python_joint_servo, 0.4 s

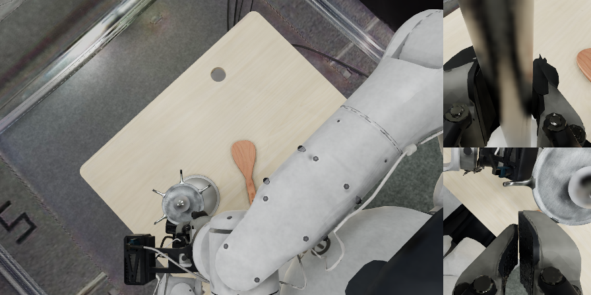R joints 48 -91 -8 -98 48 43 57, 278 147 463, 22 26 -94, 76 -65 0, 0. L joints 108 -68 -82 -105 88 -34 12, 343 114 183, 65 -74 -17, -76 -65 -5, 16. Camera 298 52 1082, 9 -9 -99, -69 -72 0
right.servo_j([0.841, -1.596, -0.131, -1.708, 0.836, 0.746, 1.003])
right.gripper.move(0.000)
left.servo_j([1.882, -1.195, -1.429, -1.829, 1.539, -0.598, 0.201])
left.gripper.move(0.016)

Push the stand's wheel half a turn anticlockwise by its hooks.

right.servo_j([0.750, -1.603, -0.165, -1.806, 0.840, 0.815, 0.864])
left.gripper.move(0.000)
